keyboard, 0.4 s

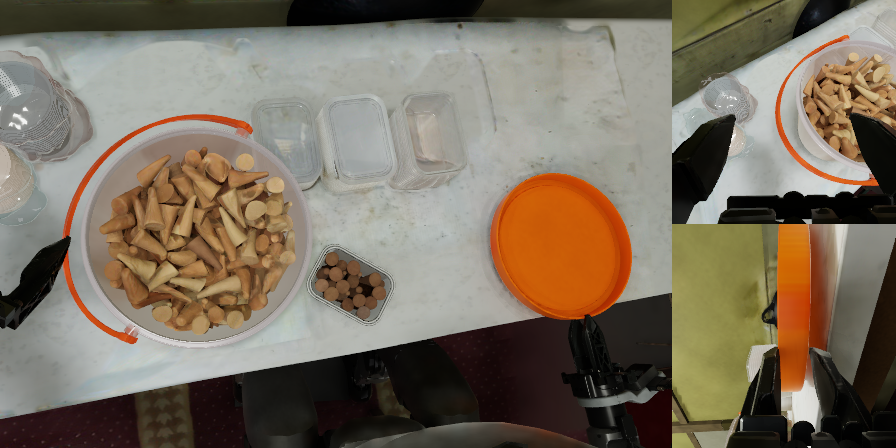R 488 677 0, -18 5 98, 1 100 -5, 22. L -151 425 72, 35 62 71, 90 -2 -43, 82. Camera 704, 21 96 18, 98 -21 0

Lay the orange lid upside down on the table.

R> a1 f3 k1 z53
